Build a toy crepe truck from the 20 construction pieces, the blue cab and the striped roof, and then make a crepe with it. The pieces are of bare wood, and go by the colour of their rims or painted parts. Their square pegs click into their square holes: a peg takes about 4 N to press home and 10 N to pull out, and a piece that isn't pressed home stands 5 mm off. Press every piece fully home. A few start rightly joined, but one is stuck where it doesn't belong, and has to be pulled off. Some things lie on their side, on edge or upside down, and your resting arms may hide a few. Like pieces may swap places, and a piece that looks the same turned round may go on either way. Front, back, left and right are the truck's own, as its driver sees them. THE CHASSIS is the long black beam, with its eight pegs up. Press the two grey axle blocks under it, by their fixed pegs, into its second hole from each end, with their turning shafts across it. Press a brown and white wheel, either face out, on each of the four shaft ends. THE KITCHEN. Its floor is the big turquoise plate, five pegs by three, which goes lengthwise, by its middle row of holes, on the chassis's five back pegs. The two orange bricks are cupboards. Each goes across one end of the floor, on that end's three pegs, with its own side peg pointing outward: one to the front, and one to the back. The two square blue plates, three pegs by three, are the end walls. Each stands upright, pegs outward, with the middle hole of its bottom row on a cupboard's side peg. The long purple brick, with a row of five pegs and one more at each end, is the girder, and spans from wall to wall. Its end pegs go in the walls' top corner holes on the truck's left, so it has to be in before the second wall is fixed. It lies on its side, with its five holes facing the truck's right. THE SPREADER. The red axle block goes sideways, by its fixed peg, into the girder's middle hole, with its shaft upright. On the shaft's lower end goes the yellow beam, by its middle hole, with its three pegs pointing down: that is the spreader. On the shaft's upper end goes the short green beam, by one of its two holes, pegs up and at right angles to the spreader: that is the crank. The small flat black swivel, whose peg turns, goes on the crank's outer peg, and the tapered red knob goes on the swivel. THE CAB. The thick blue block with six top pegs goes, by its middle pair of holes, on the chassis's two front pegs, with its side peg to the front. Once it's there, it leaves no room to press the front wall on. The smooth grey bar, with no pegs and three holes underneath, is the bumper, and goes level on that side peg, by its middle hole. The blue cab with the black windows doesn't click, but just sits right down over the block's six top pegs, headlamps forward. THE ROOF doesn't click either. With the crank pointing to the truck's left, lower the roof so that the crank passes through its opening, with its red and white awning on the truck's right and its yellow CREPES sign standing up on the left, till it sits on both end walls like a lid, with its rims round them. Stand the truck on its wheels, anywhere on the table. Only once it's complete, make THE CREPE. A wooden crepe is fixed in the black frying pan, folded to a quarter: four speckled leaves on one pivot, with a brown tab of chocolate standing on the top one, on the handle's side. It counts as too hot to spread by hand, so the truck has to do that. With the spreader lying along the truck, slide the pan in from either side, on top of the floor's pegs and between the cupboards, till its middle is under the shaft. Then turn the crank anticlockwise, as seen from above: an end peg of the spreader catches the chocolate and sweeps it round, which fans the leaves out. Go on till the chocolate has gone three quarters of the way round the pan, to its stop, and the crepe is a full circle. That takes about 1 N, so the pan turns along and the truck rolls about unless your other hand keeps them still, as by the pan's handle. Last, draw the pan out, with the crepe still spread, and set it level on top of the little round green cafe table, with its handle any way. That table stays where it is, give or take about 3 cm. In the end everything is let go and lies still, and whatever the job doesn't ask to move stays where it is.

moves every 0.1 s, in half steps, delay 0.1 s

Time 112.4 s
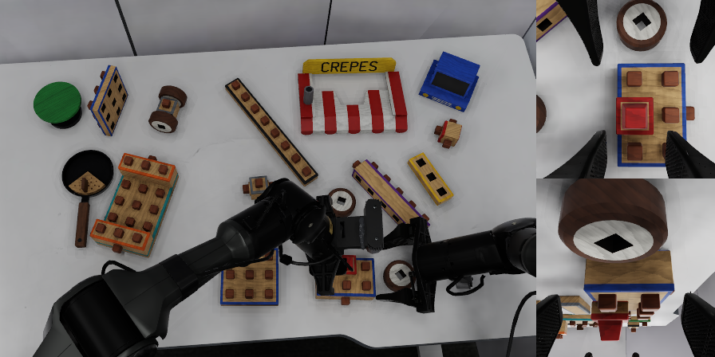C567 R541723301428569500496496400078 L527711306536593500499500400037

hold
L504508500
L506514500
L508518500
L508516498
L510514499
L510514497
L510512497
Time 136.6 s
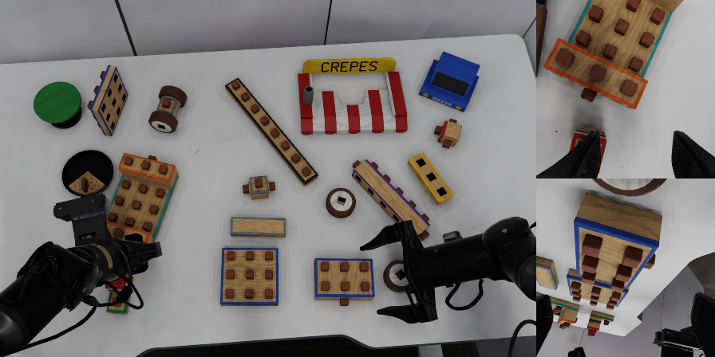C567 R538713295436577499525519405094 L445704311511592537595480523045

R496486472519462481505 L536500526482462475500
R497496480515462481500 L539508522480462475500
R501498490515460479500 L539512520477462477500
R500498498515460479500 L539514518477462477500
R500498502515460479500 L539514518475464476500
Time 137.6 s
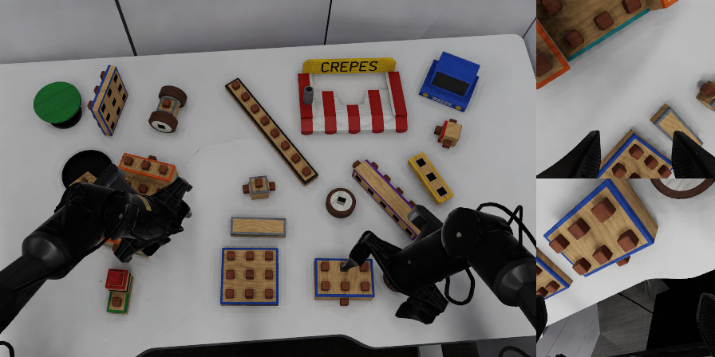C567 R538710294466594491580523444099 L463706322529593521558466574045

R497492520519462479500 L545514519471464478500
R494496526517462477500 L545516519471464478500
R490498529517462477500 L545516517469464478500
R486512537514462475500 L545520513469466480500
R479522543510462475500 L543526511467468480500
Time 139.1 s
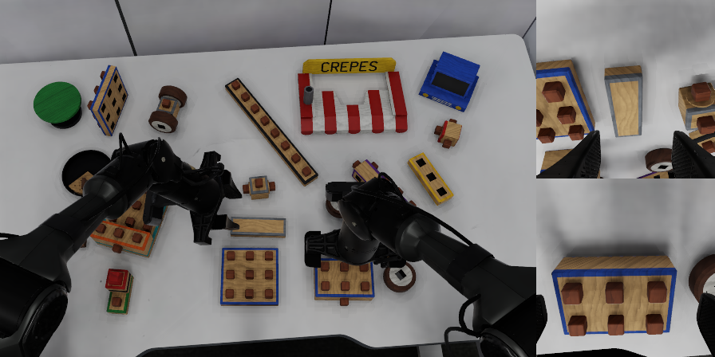C567 R532719308503600495600497495099 L482716328549587501506496600045

R493506510 L512524495490496497500
R494506508 L512522497492496500500
R496504508 L512522499492496500500
R498502504 L508518498494496500500
L504514500
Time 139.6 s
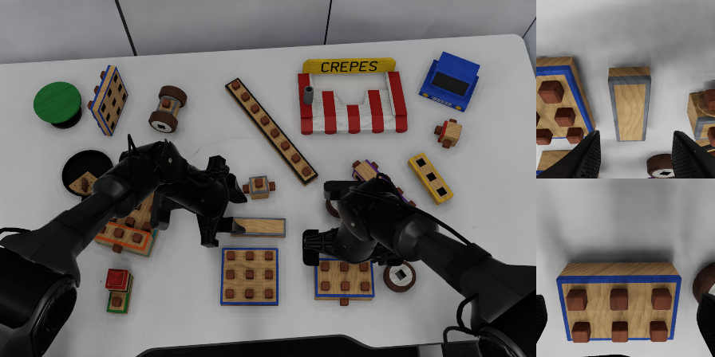C567 R531720309502600497600498496099 L484719327550586498504500600045

L502510500
L502510500
L502510500
L500508500
L500506500
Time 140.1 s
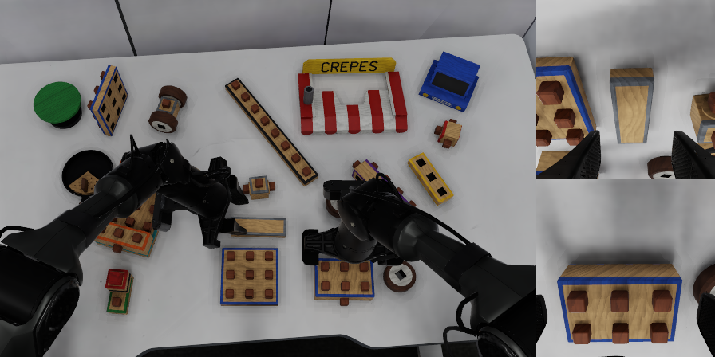C567 R531720309502600497600498496099 L485720327550586497504501600045

hold
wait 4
R498508500
R498514498
R498518498
R500516496
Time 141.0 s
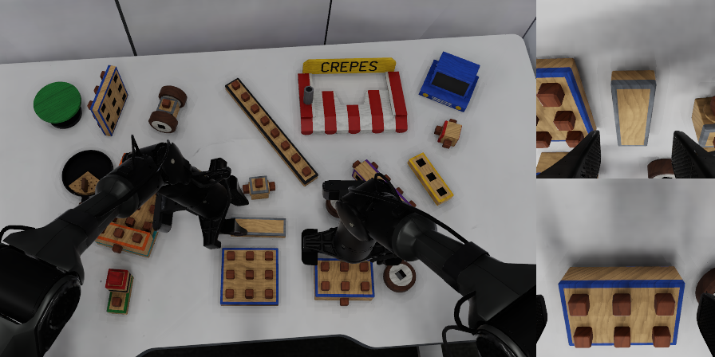C567 R530721309502600497600498496099 L485721327550586497503501600045

R500518494
R500520494
R500516494
R502510494
R502506494
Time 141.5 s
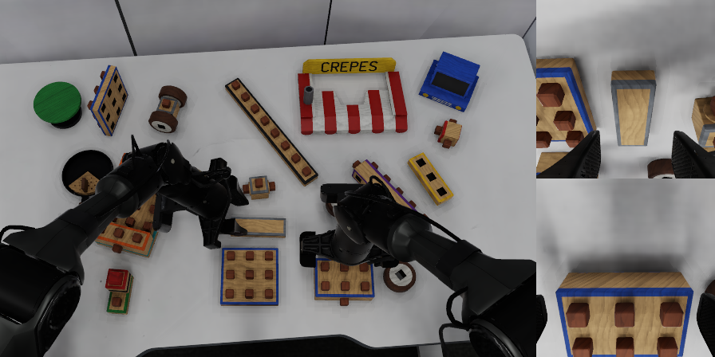C567 R530724309502600497600498496099 L485721327550586497503501600045

R502504494
R502504494
R504504494
R502504496
hold
hold
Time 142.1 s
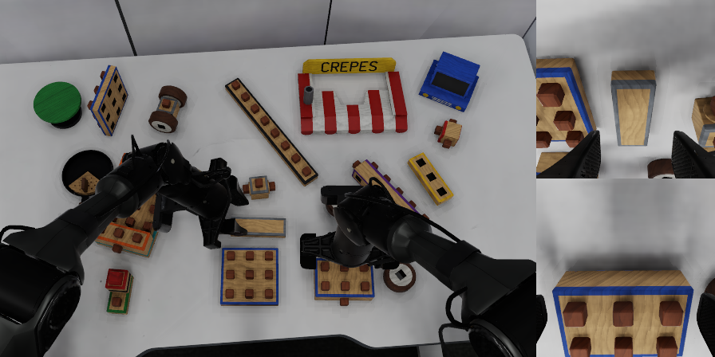C567 R530724309502600497600498496099 L485721327550586497503501600045

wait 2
R500504500 L508514500
R500506500 L516528499
R500506500 L514524499
R500512500 L516524499
R500518500 L516522499
R502520500 L516522499
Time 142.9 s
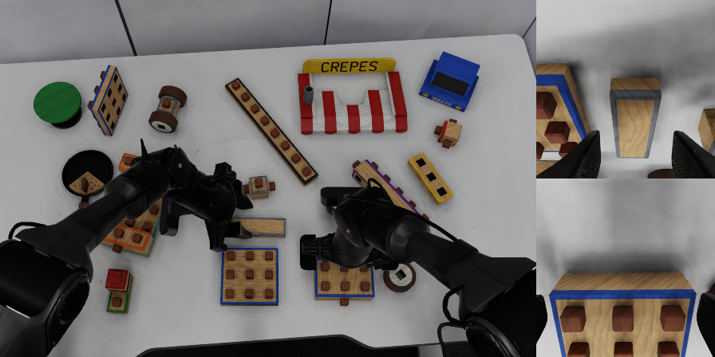C567 R530727308502600497600498496099 L487726326550586496502503600045

R500514500 L512516499
R500512502 L510512501502502498500
R500512502 L510512501
R500514502 L510512499
R502514502 L510514499
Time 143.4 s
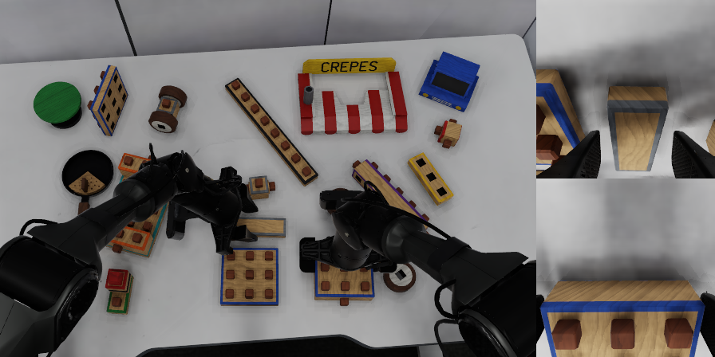C567 R530730308502600497600498496099 L489729326551586497502503600045

R502514502 L510512499
R502510502 L508508498
R502506502 L506504500
R502502500
R502500500
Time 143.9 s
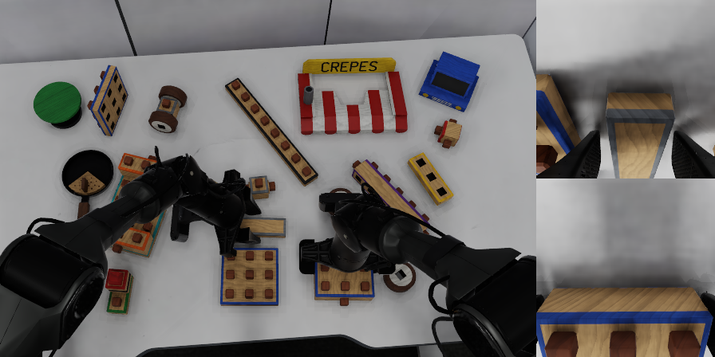C567 R530731308502600497600498496099 L490731326551586497502503600045

R502500500500500500460 L502498498502502500460
R502498502500500500460 L502500498502502500460
R500498502500500500460 L502500498500502500469
R500500500500500500460 L500500498500500500470
R500500500500500500460 L500500498500500500470
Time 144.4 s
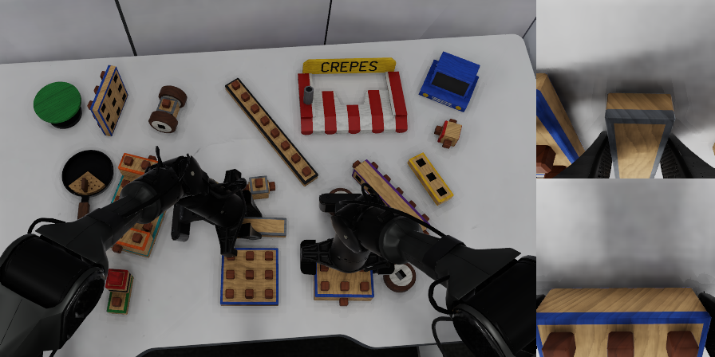C567 R530731308502600497600498496095 L490731326551586497502502600031

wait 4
L498482500
L500464500
L496436496506504498490
L492414494512510499490
L493434492510510501490
L487438481514516501490
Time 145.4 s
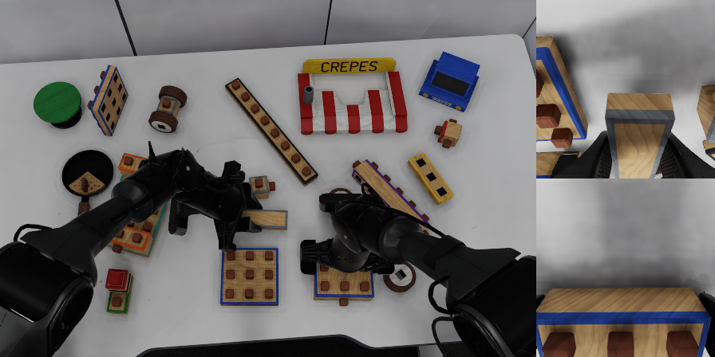C567 R530731308502600497600498496095 L490720327553585501505496600031

L482436473520522501490
L482448475518520501490
L480440473524524501490
L476436466528526502490
L480450473524522503490
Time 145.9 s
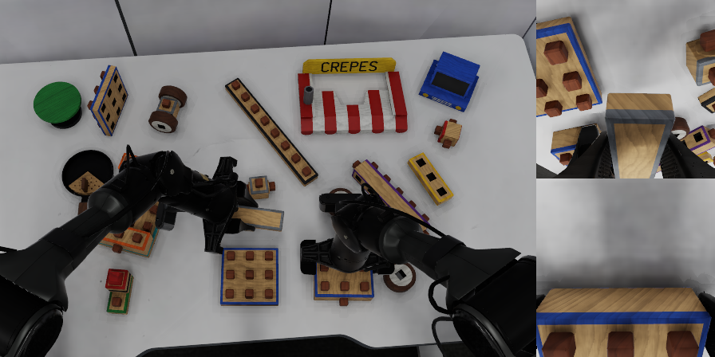C567 R530731308502600497600498496095 L487707321554584506519481596031

L480446473526524502490
L474442466530526502490
L478456473524520503490
R500482500 L476452470528522504490
R500464500 L472448466534524504490
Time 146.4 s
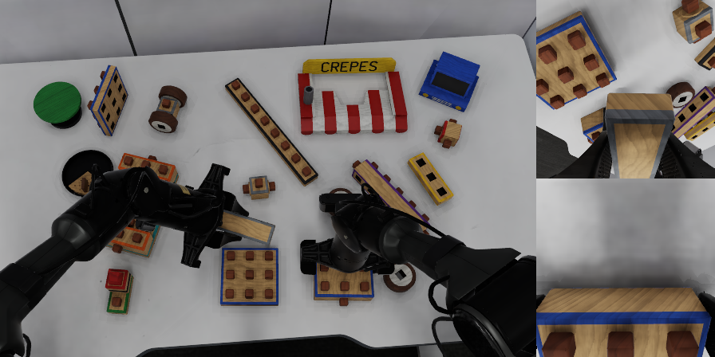C567 R530731308502600497600498496095 L484697316555583511531468590031

R486446501500504506490 L467442458540530504490
R472432502497510510490 L465440456542530505490
R446438499493520520490 L463446454542530507490
R424446495488526527490 L463450454542528507490
R438464492491520521490 L474468470530520506490
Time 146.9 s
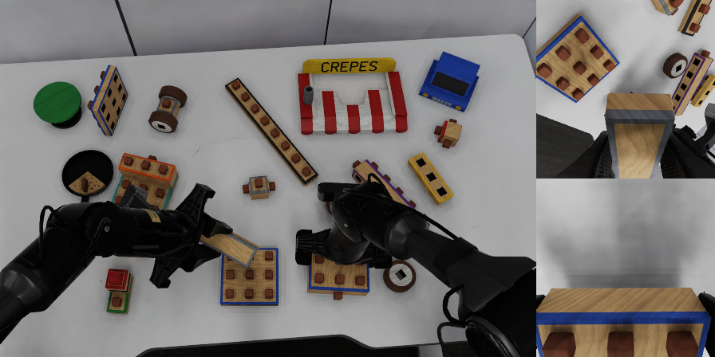C567 R523722309493600494599506487095 L477684305558579521549446569031

R434464492489520523490 L474472470530518506490
R427464489486524525490 L470472466532520506490
R434468490487520523490 L474476472528518506490
R431464490484520525490 L474478470530518506490
R425460489482520527490 L472478466534518508490
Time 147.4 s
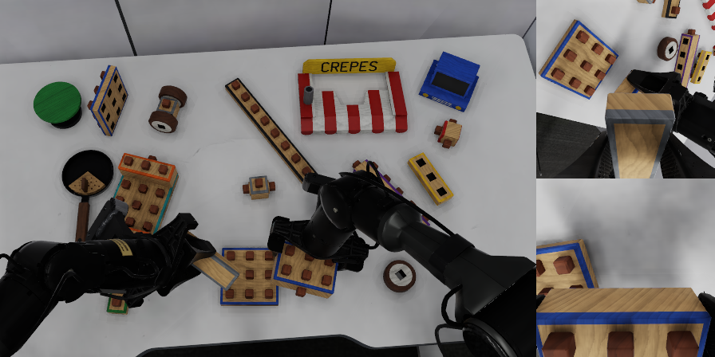C567 R511717308477597489594519473095 L473679298559576527558436551031

R432462492485518523490 L474482472530516508490
R429456490484518525490 L474482472532518508490
R425452489482518527490 L472484470534518508490
R432454490484516525490 L474486472530516508490
R429448490482516527490 L481494487526512506490
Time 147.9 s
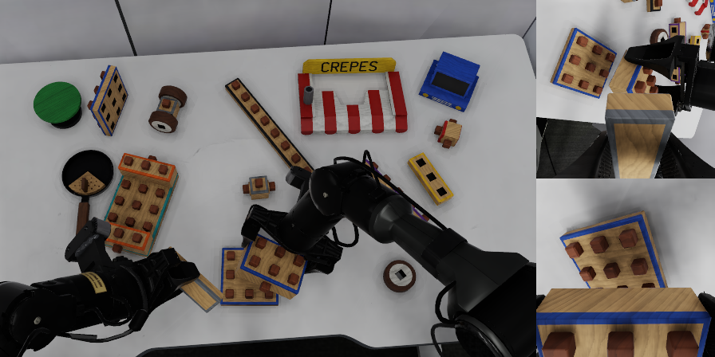C567 R499711307462591485587529461095 L469676291560572534564431533031

R425442487480516529490 L488502501522510505490
R431446488482514527490 L492506507518508505490
R435444488482512527490 L496500508512504503490
R441444488482510525490 L498494508508500500490
R445446489485508523490 L498492508
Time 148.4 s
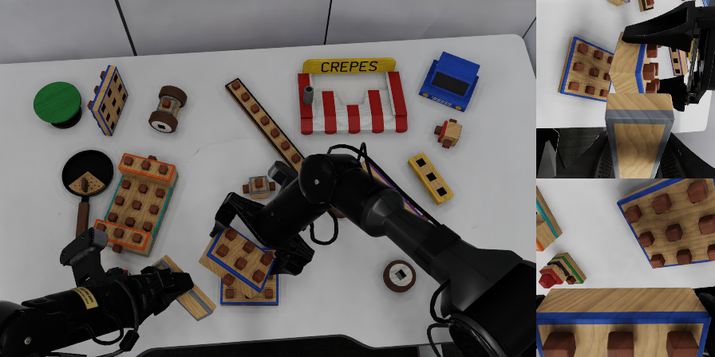C567 R486702306446582481576538448095 L468677290561571536568430522031

R451452489487506521490 L496494508
R465464490489504515490 L496494506
R471466490491504513490 L496496506
R472466492491504513490 L498498504
R472466492491502513490
